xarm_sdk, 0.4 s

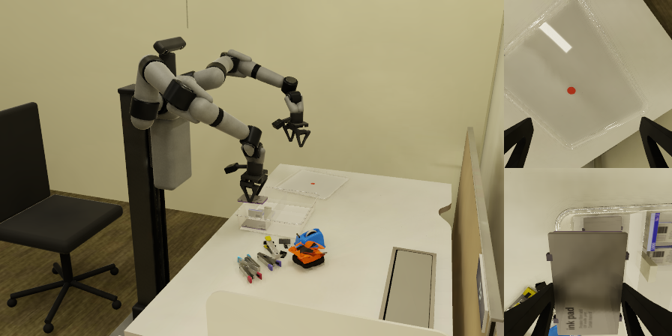R 346 -69 130, -7 1 -100, 2 100 1, 55. L 362 413 196, 0 0 -100, -71 70 0, 89. Camera 943 -1638 850, -34 88 -34, 93 36 0
right.set_servo_cartesian([345.7, -69.4, 130.0, 179.6, -4.0, 178.7])
right.set_gripper_position(520)
left.set_servo_cartesian([361.8, 413.1, 196.0, -179.8, 0.2, -134.4])
left.set_gripper_position(843)

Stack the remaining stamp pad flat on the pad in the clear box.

right.set_servo_cartesian([349.8, -50.4, 116.9, 179.2, -3.3, 180.1])
right.set_gripper_position(416)
left.set_servo_cartesian([361.8, 413.2, 196.0, -179.8, 0.2, -134.4])
